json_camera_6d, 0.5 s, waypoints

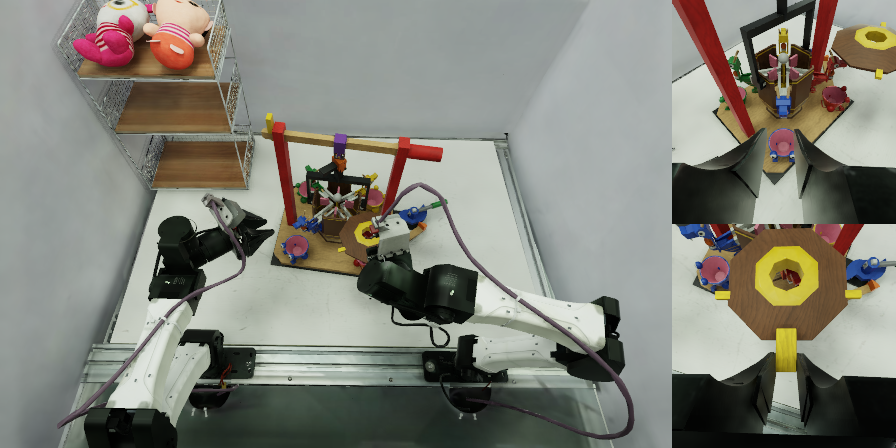R 98 92 788, -21 -38 90, 96 -25 12, 20. L -159 6 825, 79 -46 40, 60 70 -39, 29. Camera 953, 3 -51 -86
{"right": {"position": [0.098, 0.092, 0.788], "rotation": [-0.184, -0.890, -0.418, 0.961, -0.252, 0.116], "gripper": 0.020}, "left": {"position": [-0.159, 0.006, 0.825], "rotation": [0.095, -0.549, -0.830, 0.603, 0.695, -0.391], "gripper": 0.029}}

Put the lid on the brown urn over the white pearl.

{"right": {"position": [0.011, 0.042, 0.818], "rotation": [0.006, -0.906, -0.424, 0.999, -0.013, 0.042], "gripper": 0.000}, "left": {"position": [-0.159, 0.006, 0.825], "rotation": [0.095, -0.551, -0.829, 0.603, 0.695, -0.392], "gripper": 0.029}}
